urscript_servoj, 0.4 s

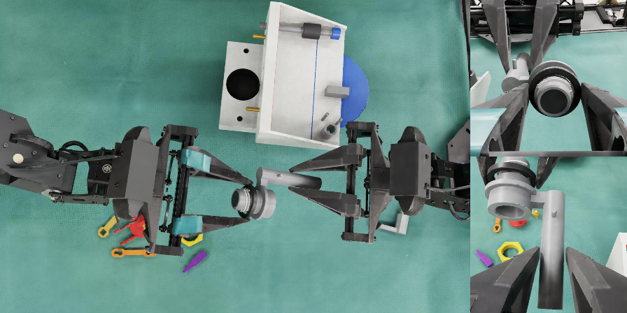R joints 19 -15 60 41 -35 -30, -50 -85 187, 7 96 -28, 100 -7 1, 17. L joints -13 -3 42 -16 -29 11, -82 -11 217, -9 -98 -20, -100 9 1, 41. Camera -143 22 801, 20 -4 -98, 2 -100 4
servoj([0.3348, -0.2656, 1.0391, 0.7209, -0.6124, -0.5203]) # right
rq_move(194) # right
servoj([-0.2290, -0.0471, 0.7365, -0.2722, -0.5074, 0.1991]) # left
rq_move(106) # left

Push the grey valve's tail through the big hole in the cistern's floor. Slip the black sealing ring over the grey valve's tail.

servoj([0.3373, -0.2641, 1.0383, 0.7292, -0.6145, -0.5248]) # right
rq_move(255) # right
servoj([-0.2210, -0.0190, 0.7161, -0.2460, -0.5205, 0.1795]) # left
rq_move(255) # left
